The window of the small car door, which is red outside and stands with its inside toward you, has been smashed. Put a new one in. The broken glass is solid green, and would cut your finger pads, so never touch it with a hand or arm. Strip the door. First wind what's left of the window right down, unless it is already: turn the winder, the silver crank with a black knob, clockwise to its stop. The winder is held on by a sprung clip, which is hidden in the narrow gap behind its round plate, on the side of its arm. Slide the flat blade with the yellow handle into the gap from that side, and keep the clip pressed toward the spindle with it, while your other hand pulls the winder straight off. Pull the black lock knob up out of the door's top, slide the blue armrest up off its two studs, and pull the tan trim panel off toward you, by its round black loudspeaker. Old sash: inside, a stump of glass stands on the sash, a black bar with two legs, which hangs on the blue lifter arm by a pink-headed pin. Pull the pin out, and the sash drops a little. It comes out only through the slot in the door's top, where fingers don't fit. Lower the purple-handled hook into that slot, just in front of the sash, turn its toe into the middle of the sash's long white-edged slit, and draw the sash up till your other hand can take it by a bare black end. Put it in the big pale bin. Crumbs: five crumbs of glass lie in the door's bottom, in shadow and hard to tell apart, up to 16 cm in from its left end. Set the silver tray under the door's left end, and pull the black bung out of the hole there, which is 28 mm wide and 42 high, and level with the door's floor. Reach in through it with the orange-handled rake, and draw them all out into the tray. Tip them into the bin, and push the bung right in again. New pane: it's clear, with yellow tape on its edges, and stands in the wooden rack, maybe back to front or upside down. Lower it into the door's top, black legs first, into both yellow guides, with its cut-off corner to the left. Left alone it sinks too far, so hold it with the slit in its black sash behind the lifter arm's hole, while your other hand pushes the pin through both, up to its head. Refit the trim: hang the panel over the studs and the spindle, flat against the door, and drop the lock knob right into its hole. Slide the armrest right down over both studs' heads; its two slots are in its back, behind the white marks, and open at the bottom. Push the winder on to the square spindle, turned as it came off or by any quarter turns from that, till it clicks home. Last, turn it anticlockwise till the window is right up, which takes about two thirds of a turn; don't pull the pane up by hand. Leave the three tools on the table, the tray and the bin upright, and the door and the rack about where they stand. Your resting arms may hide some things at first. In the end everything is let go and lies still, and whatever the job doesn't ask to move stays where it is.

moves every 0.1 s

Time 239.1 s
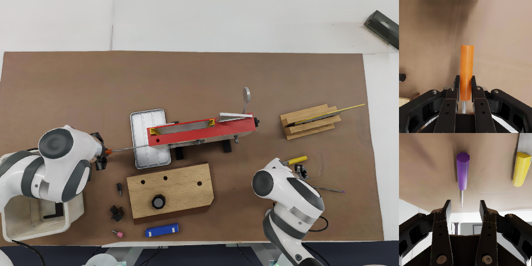C582 R607702229571570491512500599047e599574155 L413702258490599498478499597019e404576157

L510500494
L511500496
L509500497
L507500498
L505501498
L503501498
L501501498
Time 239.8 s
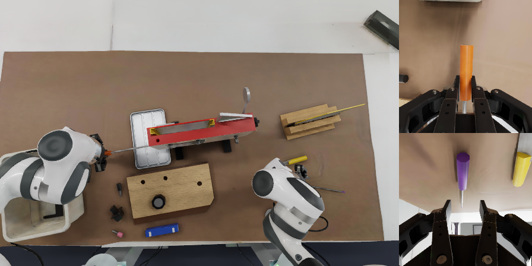C582 R607702229571570491512500599047e599574155 L412702257490599498477499597019e404576156

L500501498
L499500499
L498500499
hold
L502500501
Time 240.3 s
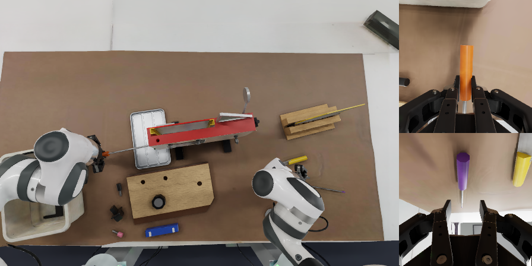C582 R607702229571570491512500599047e599574155 L410702256490599498476500597019e403576155

L504500501
L505500502
L505500502
L505500502
L505500502
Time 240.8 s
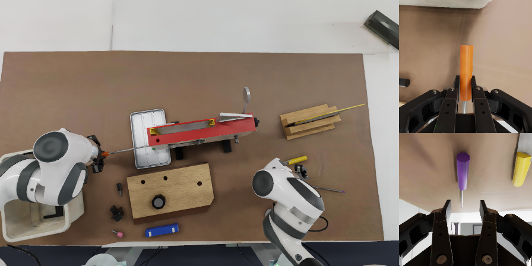C582 R607702229571570491512500599047e599574155 L410702256490599498476500597019e403576155

L505500502
L505500502
L504500502
L503500502
L501500502
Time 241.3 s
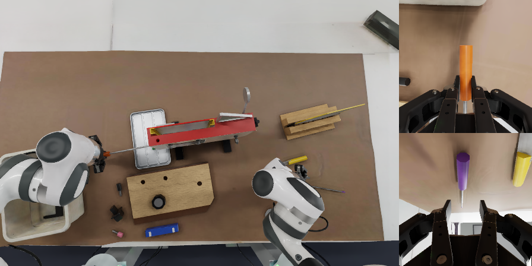C582 R607702229571570491512500599047e599574155 L411702256489599498478499598018e404576155

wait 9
L499502503
L499501506
L499501509
L498500511
L498500513
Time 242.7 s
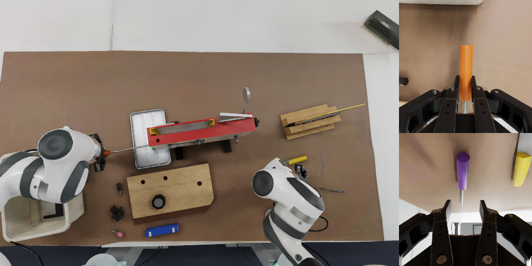C582 R607702229571570491512500599047e599574155 L411702257489599498478500598019e404576157

L498500515
L498499513
L498499511
L496498508
L494498506
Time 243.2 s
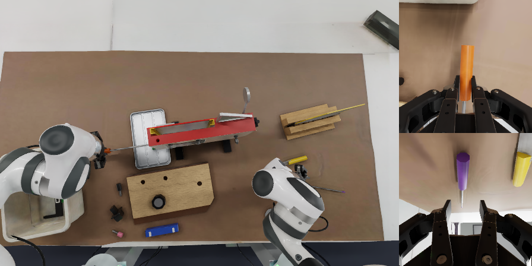C582 R607702229571570491512500599047e599574155 L411702259489599497478500598019e404577159

L492497505
L490497505
L489497505
L487497504
L487498504
L486498504
L488498503
